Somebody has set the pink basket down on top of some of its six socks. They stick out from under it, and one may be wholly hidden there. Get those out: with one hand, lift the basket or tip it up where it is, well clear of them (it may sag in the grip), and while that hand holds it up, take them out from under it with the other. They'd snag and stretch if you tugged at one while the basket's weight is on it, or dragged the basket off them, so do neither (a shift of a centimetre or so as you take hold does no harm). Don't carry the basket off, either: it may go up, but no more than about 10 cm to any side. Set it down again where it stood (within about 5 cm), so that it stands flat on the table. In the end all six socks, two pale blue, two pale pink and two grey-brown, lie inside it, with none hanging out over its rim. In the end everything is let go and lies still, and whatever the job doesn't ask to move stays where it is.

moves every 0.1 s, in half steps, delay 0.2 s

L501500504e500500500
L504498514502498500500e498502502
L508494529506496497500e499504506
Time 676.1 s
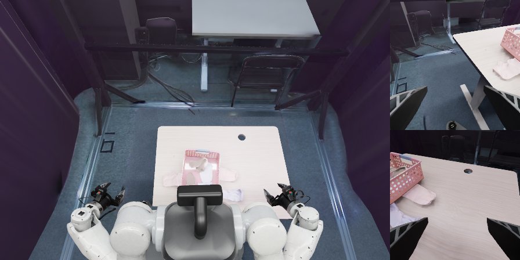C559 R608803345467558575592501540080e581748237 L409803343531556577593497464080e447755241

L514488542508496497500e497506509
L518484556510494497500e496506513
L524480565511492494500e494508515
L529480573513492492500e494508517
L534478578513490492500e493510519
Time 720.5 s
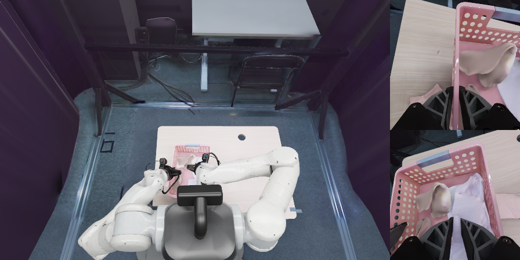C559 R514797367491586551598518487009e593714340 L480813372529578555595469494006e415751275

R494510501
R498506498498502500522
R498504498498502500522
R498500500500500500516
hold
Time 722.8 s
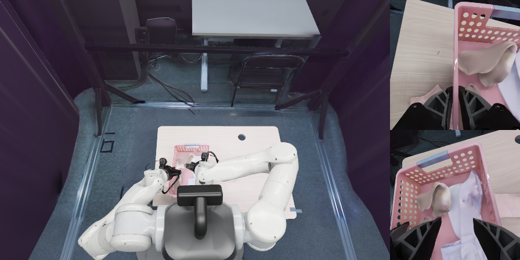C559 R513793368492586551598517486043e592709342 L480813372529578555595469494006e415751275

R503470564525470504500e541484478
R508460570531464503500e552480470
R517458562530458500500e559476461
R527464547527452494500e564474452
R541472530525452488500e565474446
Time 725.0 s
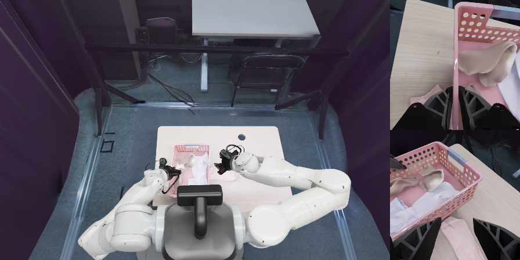C559 R538789375456579542561492579043e622699312 L480813372529578555595469494006e415751275

R511584523500470498500e479536534
R517602506495466495500e475544534
R523616489493462493500e472552532
R528620468489460492500e470556527
R537618452486460488500e471554521
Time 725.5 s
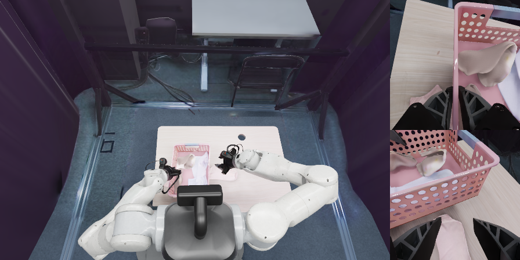C559 R541807380448580530539491592043e618706318 L480813372529578555595469494006e415751275

R536604446486464488500e474550516
R533582453486474490500e479540509
R521550466491484493500e486526504
R508522487495494497500e494512501
R500506498
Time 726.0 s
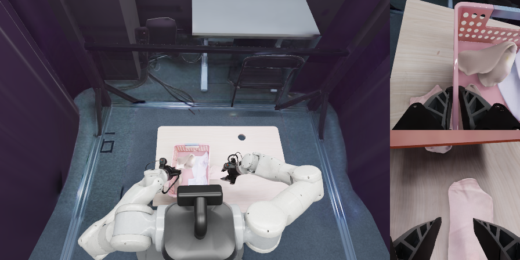C559 R549830370450586505509499600043e612717322 L480813372529578555595469494006e415751275

hold
hold
hold
R498508502
R494512501
R492514501
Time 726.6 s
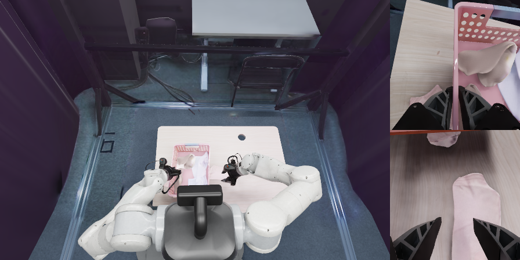C559 R550832369450587503507500600043e612718322 L480813372529578555595469494006e415751275

R490514501
R492512503
R492510501
R492510503
R492508501
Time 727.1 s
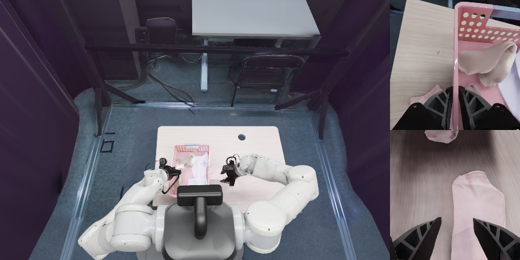C559 R548835369451587503507500600043e610720324 L480813372529578555595469494006e415751275

R492508501
R494506503
R496508503
R498508502
R498510500
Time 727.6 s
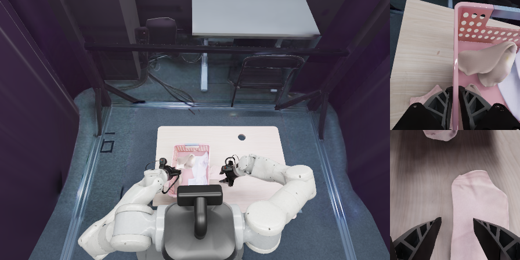C559 R547838369451587503507500600043e608722325 L480813372529578555595469494006e415751275

R498510500
R498510500
R498510500
R498508500
R500508498500500500460
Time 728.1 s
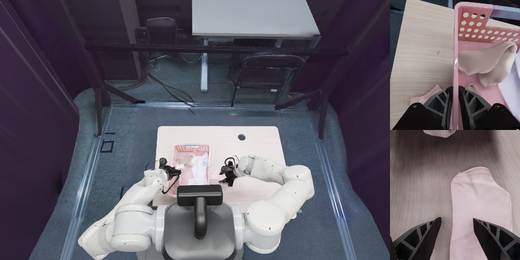C559 R547840370450587503507500600043e607723325 L480813372529578555595469494006e415751275

R501506496500500500460
R502508490498500500471
R505508491498500498489
R505506493498500498491
R505504493498500498491
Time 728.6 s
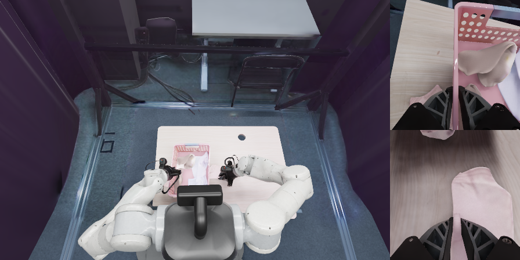C559 R546840370449586504507499600009e606724325 L480813372529578555595469494006e415751275

R505504493500500498491
R505504493
R505504493
R505504495
R505504495
R505504493
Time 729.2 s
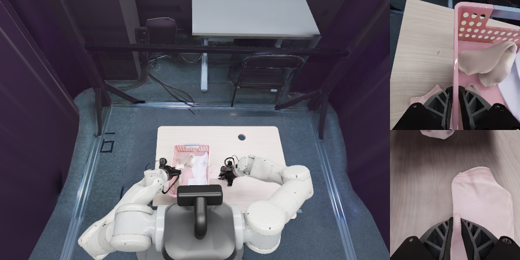C559 R546840370450586504507499600009e607723325 L480813372529578555595469494006e415751275

R505504493
R505504495
R505504495
R505504495
R505504495
R505504495
R505504495
R505504495
R509494495
R513482494498502500491
R514472496
R509466505500504502491
R503476508
R503476508502506502491
R503470506500512502491
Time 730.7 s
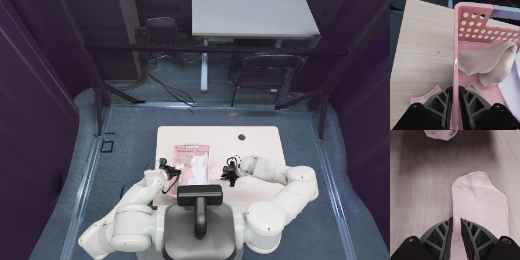C559 R550836369450587504509501600009e610720323 L480813372529578555595469494006e415751275

R503464508501514504491
R505462509501514504491
R503474508502510502492
R503474508502510502491
R503470506501514504491
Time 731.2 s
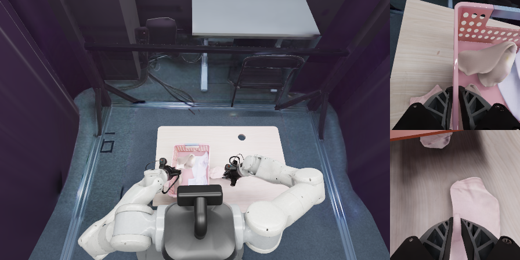C559 R551830368451587508519502598009e615717319 L480813372529578555595469494006e415751275

R505464509501516504491
R507464507500516502491
R501474508502510502492
R501476508503510504491
R503470508501514504491
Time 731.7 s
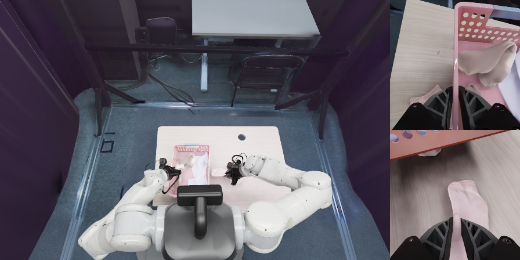C559 R553824368451586513530503595009e618714315 L480813372529578555595469494006e415751275

R507464507501516504492
R507464507502516502491
R507464507502516502491
R505462507501516504491
R507464509501516504492
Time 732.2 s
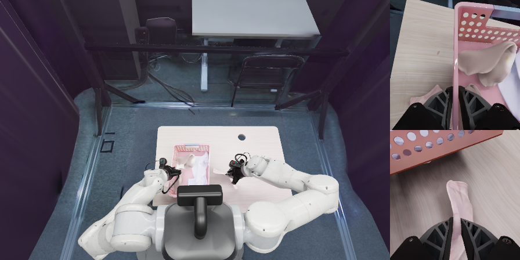C559 R555818368452586519542504590009e622711310 L480813372529578555595469494006e415751275

R507464507503516504492
R503476506502510502491
R499486506
R495492509
R495492509
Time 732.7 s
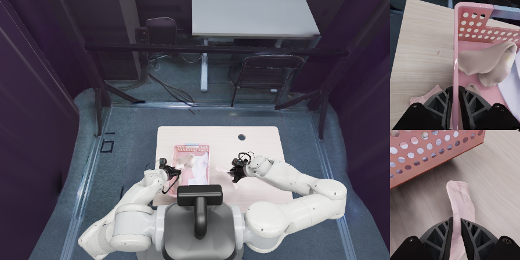C559 R556813368453586523551505586009e624708306 L480813372529578555595469494006e415751275

R497492507
R497492507
R497494505
R497496505
hold
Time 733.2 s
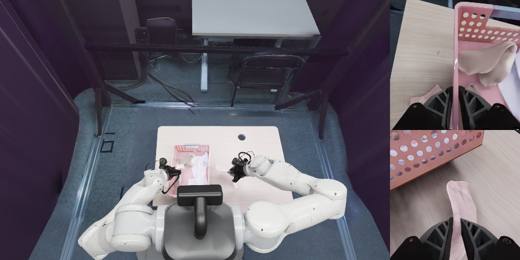C559 R556812369453585523551505586009e624708306 L480813372529578555595469494006e415751275

hold
hold
hold
hold
hold
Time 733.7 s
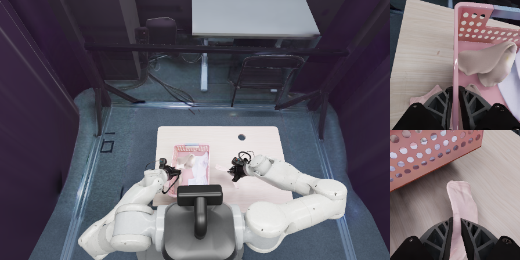C559 R556812369453585524552505586009e624708306 L480813372529578555595469494006e415751275

hold
hold
hold
hold
hold
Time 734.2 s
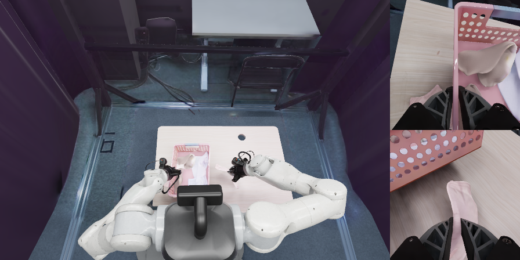C559 R556812369453585524551505586009e624708306 L480813372529578555595469494006e415751275

hold
hold
hold
hold
hold
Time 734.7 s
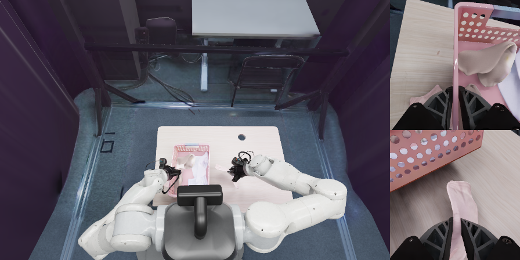C559 R556812369453585524551505586009e624708306 L480813372529578555595469494006e415751275

hold
hold
hold
hold
hold
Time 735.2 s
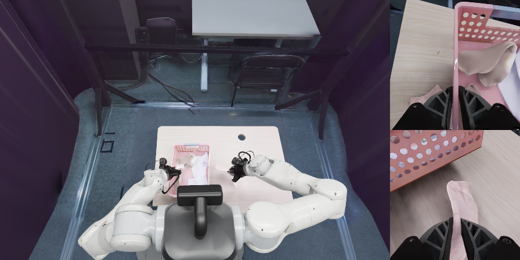C559 R556812369453585524551505586009e624708306 L480813372529578555595469494006e415751275

hold
hold
hold
hold
hold
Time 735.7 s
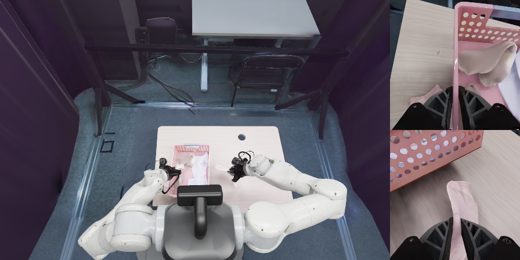C559 R556812369453585524551505586009e624708306 L480813372529578555595469494006e415751275

hold
hold
hold
hold
hold
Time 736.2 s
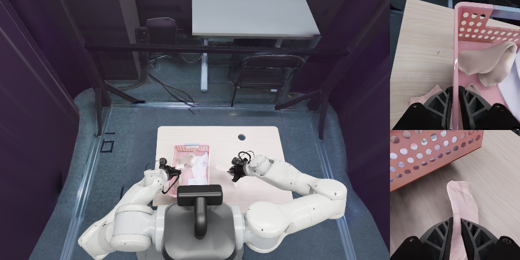C559 R556812369453585524551505586009e624708306 L480813372529578555595469494006e415751275

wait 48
R498488498500506500492
R496476499498512502492
R498470498498512502492
R500472502500514500492
R498474500500512500492
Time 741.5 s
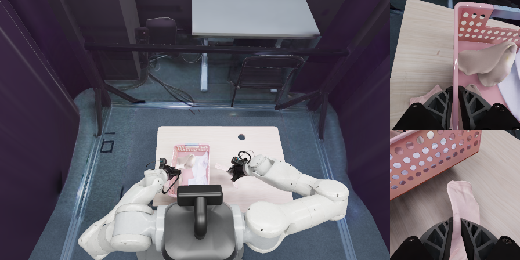C559 R555809369453585525556506583009e625707304 L480813372529578555595469494006e415751275

R498474498498512502492
R498472500498514502492
R498470500500514500492
R498470498500514500492
R498474498500512500492
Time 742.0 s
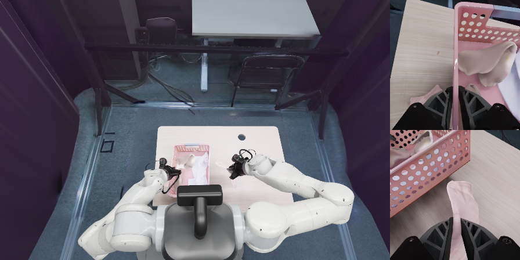C559 R554802369456584530565507575009e626705301 L480813372529578555595469494006e415751275

R498474500498512500492
R498472500498512502492
R498470500500514502492
R498472498500514500492
R496474499500512500492
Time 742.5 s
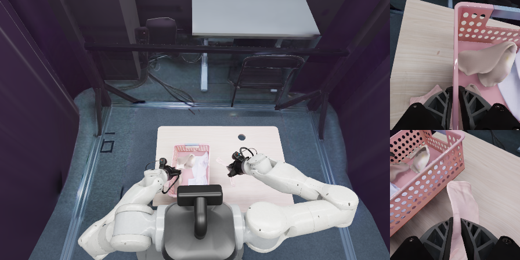C559 R553794369459584535575509566009e627703298 L480813372529578555595469494006e415751275

R498474500498512502492
R498472498498512502492
R498470500500514500492
R496470499500514500492
R496474499500510500492
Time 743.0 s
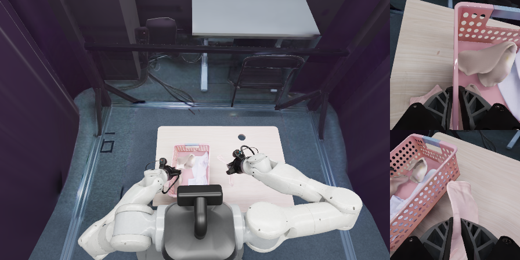C559 R552788369462584538581510557009e628702296 L480813372529578555595469494006e415751275

R496474501498510502492
R496472501498514502492
R496470501500514500492
R494470499500512500492
R494472501500512502492
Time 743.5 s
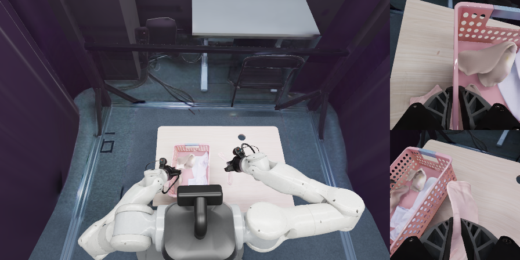C559 R550781368467585542588512546009e628701295 L480813372529578555595469494006e415751275

R490474501500512502492
R488476500500512502492
R482474501500512502492
R482474501500514502492
R482476501500510502492
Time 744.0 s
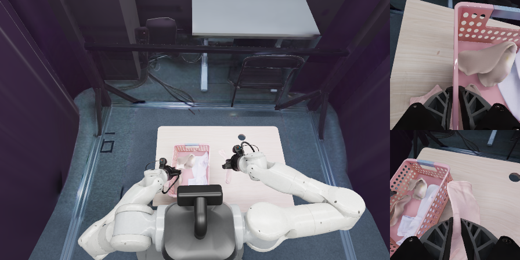C559 R548775368471585545593513535009e628700296 L480813372529578555595469494006e415751275

R477482497498508500492
R474484500500510500492
R467484499500510502492
R469486498500508502492
R474488500500506502492
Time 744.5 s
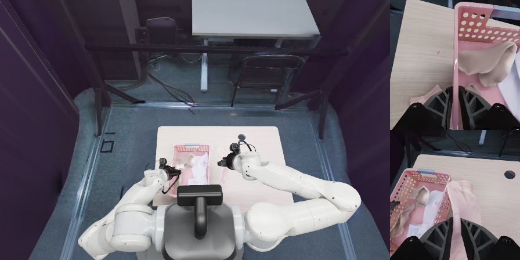C559 R544770368476585547596514525009e626701301 L480813372529578555595469494006e415751275

R471494498500506502492
R469496498500506500492
R465498495498504500492
R463498497498504502492
R469498498500506502492
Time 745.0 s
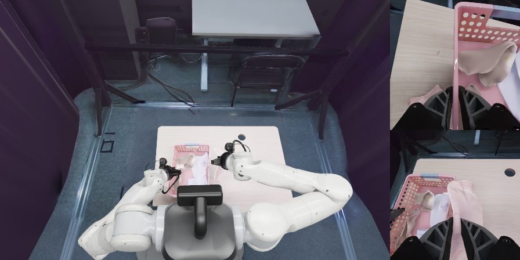C559 R537768368479585549597515517009e623703310 L480813372529578555595469494006e415751275

R472498500
R469500498498504500492
R467502499498506500492
R465500499500506502492
R469502498
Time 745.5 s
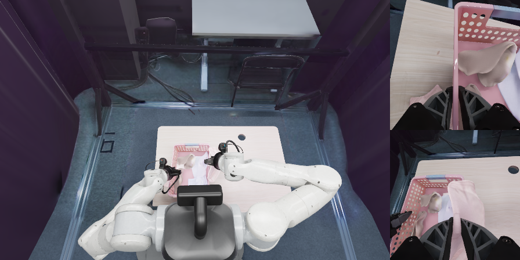C559 R530768367481585549598515512009e618705318 L480813372529578555595469494006e415751275

R471502498498504500492
R472502500498508500492
R467500499e467490539
R467502499500504500492e465484540
R472496504502506500492
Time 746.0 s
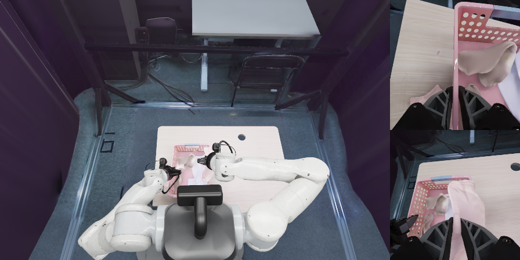C559 R523768367483585550598516506009e611707327 L480813372529578555595469494006e415751275

R470500502
R469506498500504500492
R469508498500506500492e463482534
R469508497498506500492e461474534
R473498506
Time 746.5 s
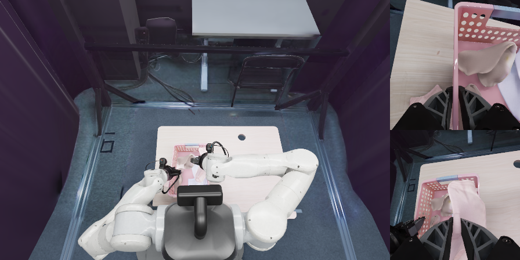C559 R515770366486585550599517500009e603706335 L480813372529578555595469494006e415751275

R479510505502502500492
R484524500500504500492
R486528498e472484518
R486528498500504500492e469476521
R487514506
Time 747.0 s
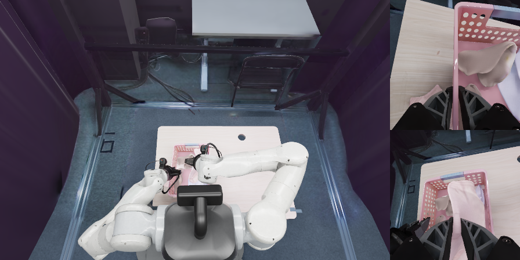C559 R510772366487585551598517497009e596704340 L480813372529578555595469494006e415751275

R490520503
R496528503
R500532500e487490508
R500532500e483486509
R499522506
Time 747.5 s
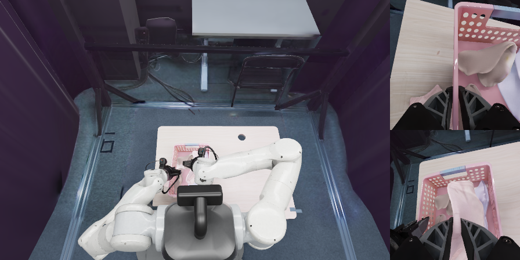C559 R508779366487585551598518495009e591703343 L480813372529578555595469494006e415751275

R499524504
R498530502
R498532500
R498532500e485504506
R498530500e485500506
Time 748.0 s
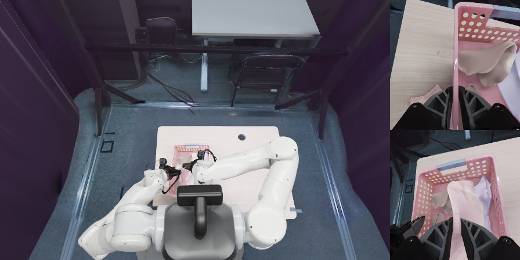C559 R508786366487585551598517495009e588703345 L480813372529578555595469494006e415751275

R494526503
R490526503
R488528500
R488530500
R488526500
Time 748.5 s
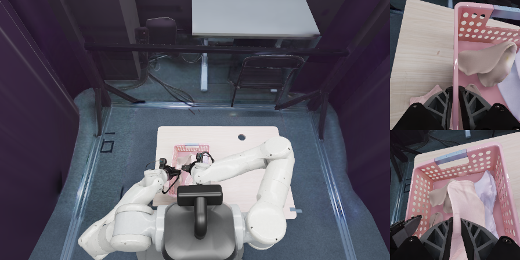C559 R506792367488585551598517495009e585705346 L480813372529578555595469494006e415751275

R488524500
R486522500
R486522500
R488520500
R490518499
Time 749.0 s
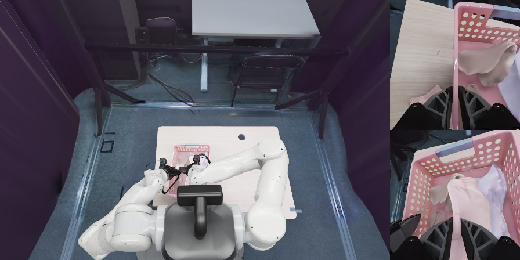C559 R503797367488585551598517495009e581708347 L480813372529578555595469494006e415751275

R490516501
R490514501
R494512501
R498508500500500500522
R500504500500500500522
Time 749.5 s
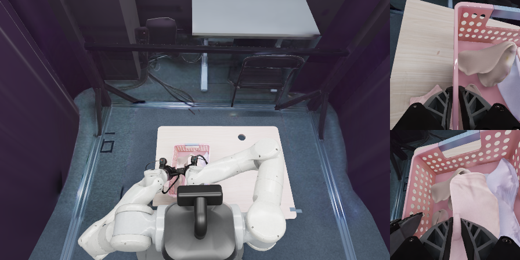C559 R500801367487585551598517495009e578711347 L480813372529578555595469494006e415751275

R500502502500500500516
hold
hold
hold
hold
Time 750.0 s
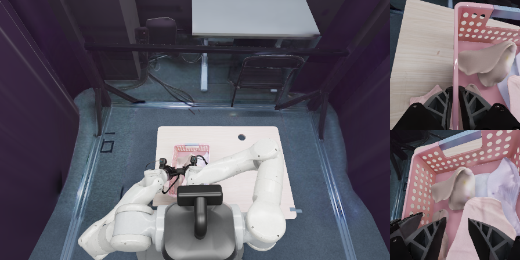C559 R500801367487585551598517495029e577711347 L480813372529578555595469494006e415751275

R500488500500500500514
R500476500500500500514
R500468500500500500508
R500468502
R500480502
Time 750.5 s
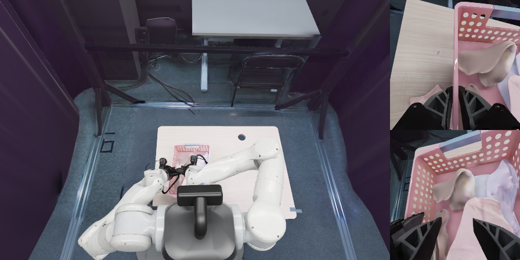C559 R500799367488585551598517495042e578710347 L480813372529578555595469494006e415751275

R500492502
hold
hold
R501496504e504498499
R503490522507496503500e514494496
R507482549517490508500e527486494
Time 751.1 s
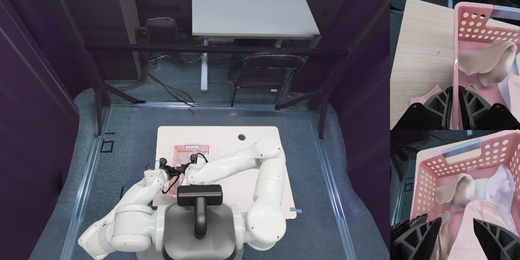C559 R500796367487585551598517495043e579708347 L480813372529578555595469494006e415751275

R516476568524484509500e543480488
R522466578527478506500e554476482
R530458580531474505500e561472477
R538454577533470505500e570468469
R546454566531466502500e575468461
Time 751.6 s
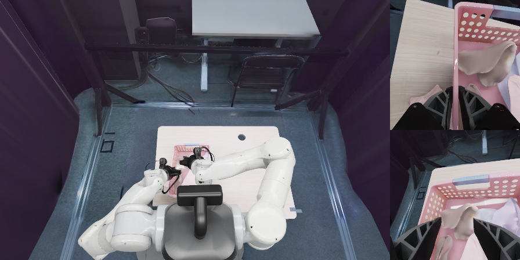C559 R502789383470571564596523519043e589703343 L480813372529578555595469494006e415751275

R556456548528464498500e578468452
R563464529525462494500e579468444
R570476510521462491500e575472436
R577488490514462488500e573476431
R583500473510464484500e566480426
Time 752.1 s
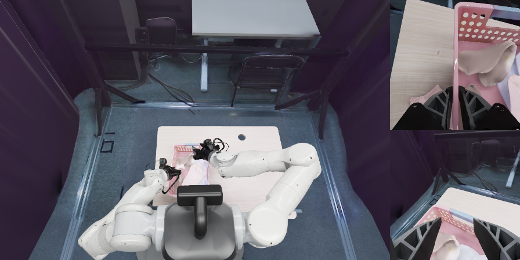C559 R512781392449557564583513554043e605697334 L480813372529578555595469494006e415751275

R585510463506468483500e560486424
R582518453499470482500e551492424
R579522448495474482500e544496427
R575524446494480485500e536498432
R565524448492484487500e528502441
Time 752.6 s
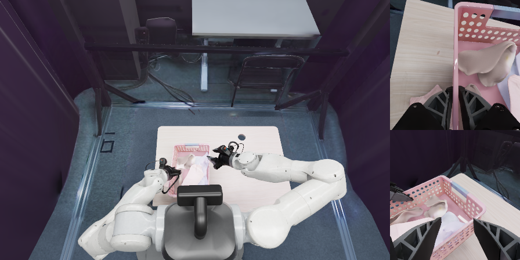C559 R532785379438565544558499582043e620693315 L480813372529578555595469494006e415751275

R552520456492488489500e521504450
R538514468495492493500e515504463
R521506481e509502478
R507500493e503500491
hold
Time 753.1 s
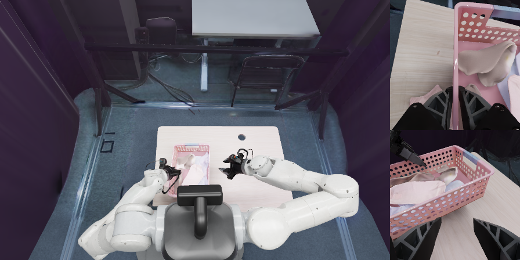C559 R544791368440573533549500587043e626694304 L480813372529578555595469494006e415751275

R498496502
R498498500
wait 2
R496506499500498500500 L500488500
R495514497500494502500 L500476502
R497522496500494502500 L499468506
R497524494498494502500 L499468506
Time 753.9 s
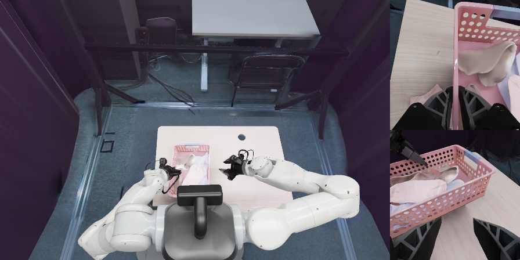C559 R543791368439572533548500588043e626694304 L480811372529578555595469494006e415751275

R497520494 L499472506
R499520494500494500500 L499472506500500498495
R497522494500494502500 L497470507
R497524494500494502500 L497466509
R497524492500494502500 L499466506500500500495
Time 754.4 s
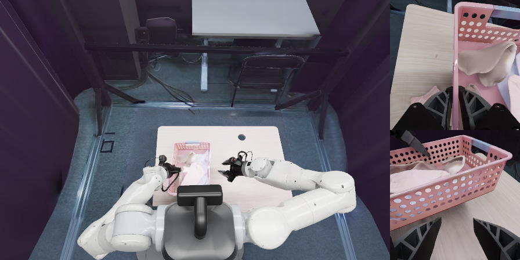C559 R542795367435570530543500590043e624694309 L480804373530579554595468494006e415751275

R497520492 L499472506
R497520492498494500500 L499470508
R495520497500494502500 L501470506500500500495
R497522496500494502500 L503466508
R495524495500494502500 L503466508500500498495e489490522
